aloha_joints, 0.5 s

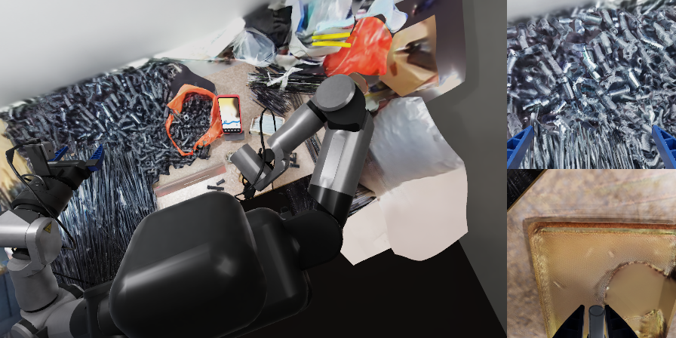R joints -91 -61 104 -143 121 -73 59, 230 -183 20, 12 -10 -99, 63 77 0, 17. L joints -2 61 24 -132 -116 -70 -101, 436 310 232, 77 -24 -59, -29 -96 0, 102. Camera 102 -119 875, 15 -5 -99, -35 -94 -1
[-0.035, 1.067, 0.427, -2.310, -2.030, -1.224, -1.770, 1.00, -1.593, -1.070, 1.819, -2.496, 2.115, -1.280, 1.027, 0.16]

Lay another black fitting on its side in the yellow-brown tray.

[-0.035, 1.067, 0.427, -2.310, -2.030, -1.224, -1.770, 1.00, -1.627, -1.106, 1.774, -2.532, 2.049, -1.301, 1.014, 0.16]
